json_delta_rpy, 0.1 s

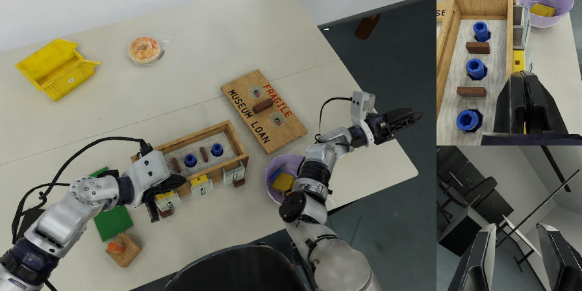R 242 -487 164, -2 -95 32, -63 27 73, 36. L 270 20 150, 5 -82 -57, -100 -6 0, 0. Camera 82 8 688, 40 -14 -91, -34 -94 0

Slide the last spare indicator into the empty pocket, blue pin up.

{"right": {"position": {"x": 1.3, "y": 11.4, "z": -11.5}, "rotation": {"roll": 4.5, "pitch": -5.3, "yaw": -1.4}, "grip": 0.43}}
